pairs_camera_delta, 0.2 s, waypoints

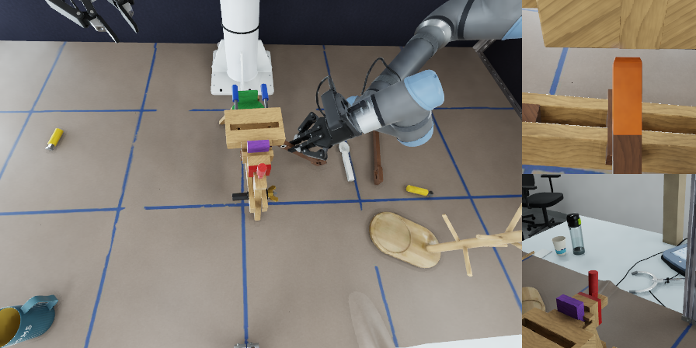R -240 -252 378, 59 78 21, -74 63 -23, 36. L 87 -76 601, -76 29 58, -12 -94 31, 15. Camera 703, 5 -41 -91

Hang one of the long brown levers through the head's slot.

R: position x=+0 y=+0 z=+0 grip=+1 | L: position x=-2 y=-2 z=+0 rotation rx=-0.2 ry=-0.1 rz=+0.6 grip=-14
